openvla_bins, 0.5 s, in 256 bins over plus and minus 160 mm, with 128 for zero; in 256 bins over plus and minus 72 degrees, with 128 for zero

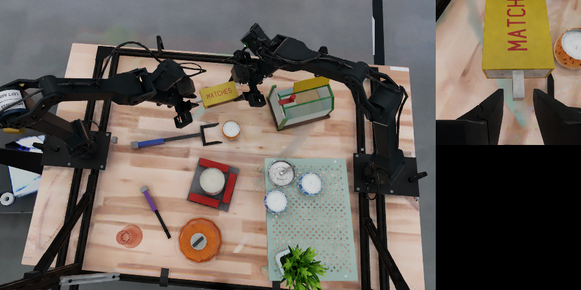R 52 -173 975, -59 35 73, 26 94 -23, 58. L -74 -137 966, 62 4 78, 26 93 -25, 24. Camera 1005, 1 -25 -97

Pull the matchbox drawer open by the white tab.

128 128 128 128 128 128 147 134 127 131 128 128 128 76
